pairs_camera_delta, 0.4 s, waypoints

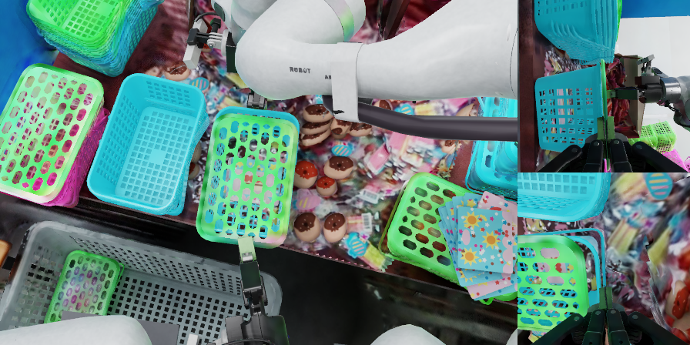R 1 -120 933, -3 46 89, 13 -88 46, 0. L -21 115 860, -19 -93 30, -1 -31 -95, 4. Camera 954, 0 -29 -96

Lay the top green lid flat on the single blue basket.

R: position x=+2 y=+7 z=+2 rotation rx=+0.2 ry=+0.1 rz=+0.1 grip=-1 | L: position x=+5 y=-1 z=+6 rotation rx=+0.9 ry=-0.3 rz=+0.1 grip=-4
